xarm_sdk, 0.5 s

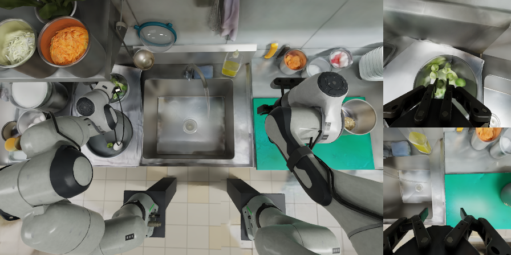R 456 -302 240, 0 1 -100, 0 -100 -1, 88. L 626 481 66, 50 13 -86, 26 -97 0, 26. Camera 299 0 1018, 12 5 -99, 1 -100 -5
right.set_servo_cartesian([456.1, -302.1, 240.5, -179.7, -0.1, -0.1])
right.set_gripper_position(850)
left.set_servo_cartesian([625.7, 480.6, 66.1, -179.9, -30.9, 14.9])
left.set_gripper_position(247)

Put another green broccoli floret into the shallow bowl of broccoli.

right.set_gripper_position(849)
left.set_servo_cartesian([623.6, 480.6, 70.8, -180.2, -30.9, 15.2])
left.set_gripper_position(78)
